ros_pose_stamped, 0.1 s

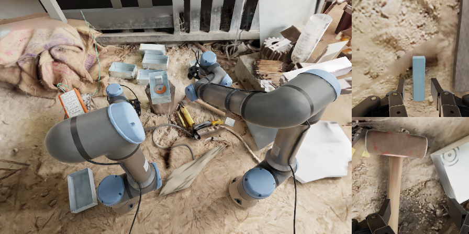R 585 -153 109, 18 -3 -98, 86 -49 17, 76. L 423 310 36, 0 0 -100, -98 -22 0, 36. Camera -146 21 1004, 52 0 -85, -4 -100 -3
right_pose: {position: {x: 0.5848, y: -0.1529, z: 0.1090}, orientation: {x: 0.859, y: 0.503, z: 0.070, w: 0.059}}
right_gripper: {position: 0.0761}
left_pose: {position: {x: 0.4226, y: 0.3102, z: 0.0357}, orientation: {x: -0.781, y: 0.624, z: -0.001, w: 0.001}}
left_gripper: {position: 0.0363}

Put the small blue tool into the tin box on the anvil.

right_pose: {position: {x: 0.5847, y: -0.1530, z: 0.1090}, orientation: {x: 0.860, y: 0.503, z: 0.069, w: 0.059}}
right_gripper: {position: 0.0757}
left_pose: {position: {x: 0.4199, y: 0.3091, z: 0.0196}, orientation: {x: -0.784, y: 0.621, z: 0.003, w: -0.002}}
left_gripper: {position: 0.0360}
